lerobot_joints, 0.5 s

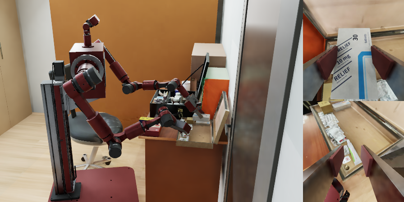R joints 119 -93 -87 -86 25 80 -38, 560 -161 80, 55 45 -70, 64 -77 0, 30. L joints -127 -116 116 -56 11 60 -12, 735 45 101, 59 -27 -76, -43 -90 -1, 56. Camera 129 -1766 887, 13 93 -34, 99 -14 0
{"right_j1.pos": 119.5, "right_j2.pos": -93.1, "right_j3.pos": -87.3, "right_j4.pos": -86.3, "right_j5.pos": 24.6, "right_j6.pos": 80.1, "right_j7.pos": -38.0, "right_grip.pos": 33, "left_j1.pos": -126.7, "left_j2.pos": -116.4, "left_j3.pos": 116.4, "left_j4.pos": -56.1, "left_j5.pos": 11.4, "left_j6.pos": 60.1, "left_j7.pos": -11.8, "left_grip.pos": 61}

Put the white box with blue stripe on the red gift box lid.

{"right_j1.pos": 119.5, "right_j2.pos": -93.1, "right_j3.pos": -87.3, "right_j4.pos": -86.3, "right_j5.pos": 24.6, "right_j6.pos": 80.1, "right_j7.pos": -38.0, "right_grip.pos": 33, "left_j1.pos": -114.2, "left_j2.pos": -108.8, "left_j3.pos": 122.5, "left_j4.pos": -86.4, "left_j5.pos": -7.1, "left_j6.pos": 77.5, "left_j7.pos": 13.1, "left_grip.pos": 49}
